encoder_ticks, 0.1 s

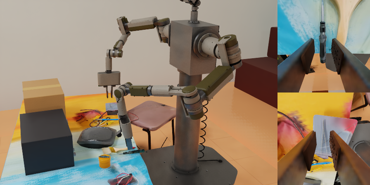R joints -18 38 -111 -106 -80 -25, 420 -351 109, 1 0 -100, -100 9 -1, 22. L joints 21 66 -79 -80 85 -48, 476 240 48, -16 2 -99, -14 -99 0, 30. Camera 946 1677 894, -32 -88 -34, -94 34 0
1839,2475,786,839,1133,1763,22,2283,2797,1147,1138,3012,1502,30

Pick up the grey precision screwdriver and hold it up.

1839,2475,786,839,1133,1763,22,2287,2794,1141,1143,3010,1498,30
